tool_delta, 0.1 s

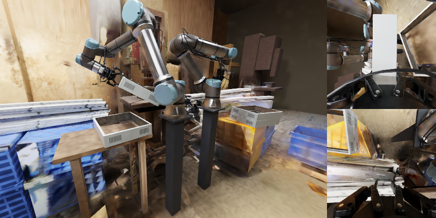R 536 83 1315, -18 92 35, -90 0 -45, 46. L -307 38 978, 83 50 24, -48 87 -14, 72. Camera 374, 0 25 97, 100 0 0

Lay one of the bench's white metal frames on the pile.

R436601477500513501501 L433484598537505500460
